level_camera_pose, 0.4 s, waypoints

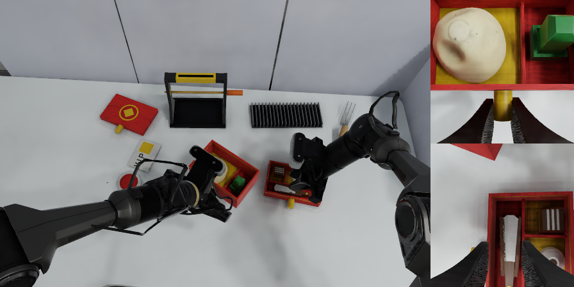R 187 758 333, -47 88 -3, 20 14 97, 28. L -17 741 296, 29 88 38, 79 0 -61, 14. Camera 827, 0 87 50, 100 0 0
R547689333453588497520514597028 L496685324529588538579500439014

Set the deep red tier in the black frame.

R547689333453588497520514597027 L488685341515587547595500470000
